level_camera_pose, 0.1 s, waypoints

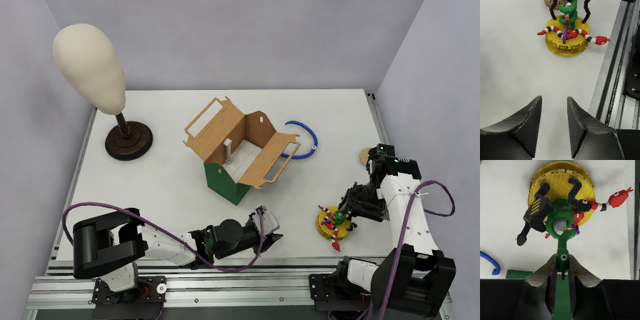R 306 823 346, -1 100 -1, -37 -2 -93, 12. L 112 844 292, 90 21 38, 39 1 -92, 30. Camera 952, 1 85 53, 100 -1 0
R576706337499600499463498407012 L528711323590521538539501408030

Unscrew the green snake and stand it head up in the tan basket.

R577705338500600499507499400000 L528711323590521539540501408030
